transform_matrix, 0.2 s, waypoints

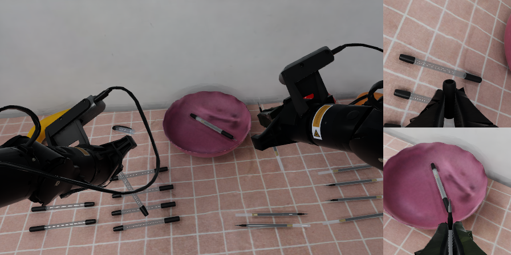R 417 -81 173, 72 40 -56, 52 -85 6, 4. L 381 191 107, 62 -13 -77, 35 -84 42, 8. Camera 22 23 557, 70 4 -71, -1 -100 -7
right matrix: 0.456 0.517 0.725 0.417 0.330 -0.854 0.401 -0.081 0.827 0.056 -0.560 0.173; gripper: 0.004
left matrix: 0.704 0.348 0.620 0.381 0.527 -0.841 -0.126 0.191 0.477 0.415 -0.775 0.107; gripper: 0.008

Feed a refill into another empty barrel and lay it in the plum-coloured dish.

right matrix: 0.399 0.508 0.763 0.427 0.117 -0.854 0.507 -0.075 0.909 -0.113 -0.400 0.218; gripper: 0.000
left matrix: 0.690 0.102 0.716 0.390 0.384 -0.890 -0.244 0.156 0.613 0.444 -0.654 0.139; gripper: 0.000
